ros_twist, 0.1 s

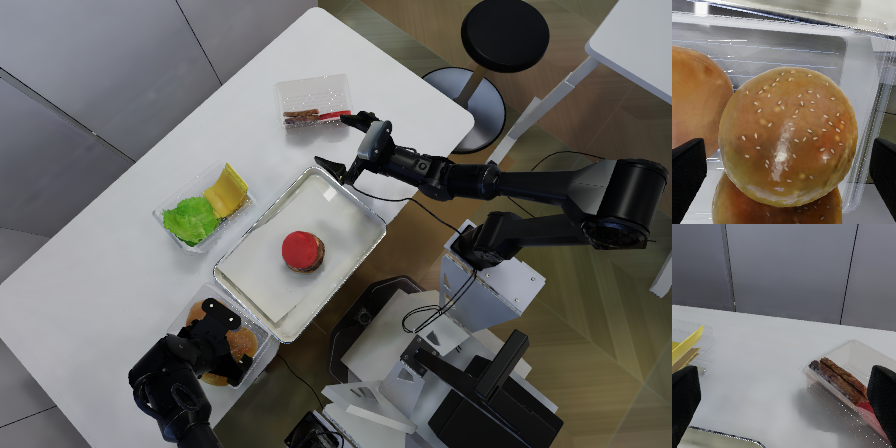R 378 -186 185, 95 24 -20, 25 -97 2, 99. L 254 263 76, -9 -2 -100, -98 -20 9, 94. Camera 161 42 759, 16 -18 -97, -73 -68 1

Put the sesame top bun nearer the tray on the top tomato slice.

right_twist: {linear: {x: 0.000, y: 0.000, z: 0.000}, angular: {x: 0.00, y: 0.00, z: 0.00}}
right_gripper: {position: 0.100}
left_twist: {linear: {x: -0.005, y: 0.000, z: -0.022}, angular: {x: 0.00, y: 0.00, z: 0.00}}
left_gripper: {position: 0.094}
